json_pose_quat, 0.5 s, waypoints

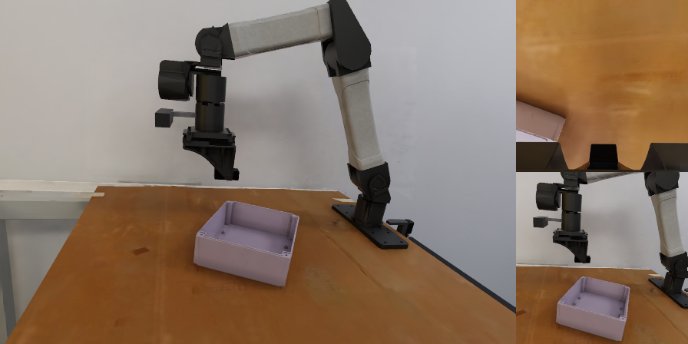R 317 -70 87, -5 1 -100, -8 -100 -1, 22. Camera 449 517 271, -30 -91 -28, -95 27 14
{"arm": {"position": [0.317, -0.070, 0.087], "rotation": [0.006, -0.999, 0.039, 0.026], "gripper": 0.022}}

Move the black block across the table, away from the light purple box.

{"arm": {"position": [0.275, -0.108, 0.070], "rotation": [0.004, -0.996, 0.087, 0.004], "gripper": 0.000}}
